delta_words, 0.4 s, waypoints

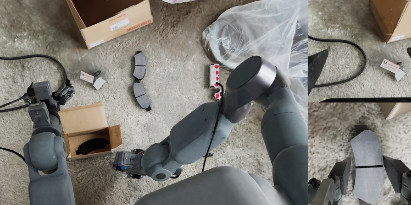R -86 1429 102, -34 94 5, 15 0 99, 46. L -313 1220 342, -15 59 80, 98 -2 19, 101. Camera 1445, 0 98 22, 100 0 0

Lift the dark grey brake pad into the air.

R right 1 up 25 away 1 tipaway 0 close 45
